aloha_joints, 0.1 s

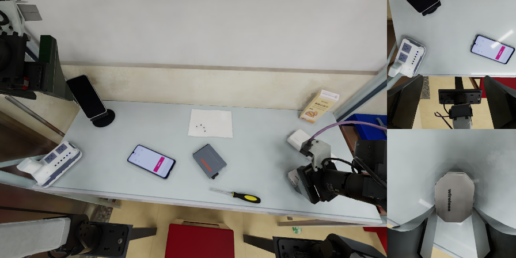R joints -13 57 25 -36 -20 -40, 184 -315 21, 42 26 -87, 51 -86 -1, 47. L joints 10 85 109 -87 6 9, 273 345 300, 47 -1 -88, -2 -100 1, 86. Camera 50 6 541, 52 6 -85, 7 -100 -3
[0.171, 1.475, 1.897, -1.511, 0.096, 0.159, 0.99, -0.230, 1.002, 0.436, -0.630, -0.348, -0.702, 0.54]

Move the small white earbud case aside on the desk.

[0.171, 1.475, 1.897, -1.511, 0.096, 0.159, 1.00, -0.230, 1.002, 0.435, -0.629, -0.349, -0.702, 1.00]
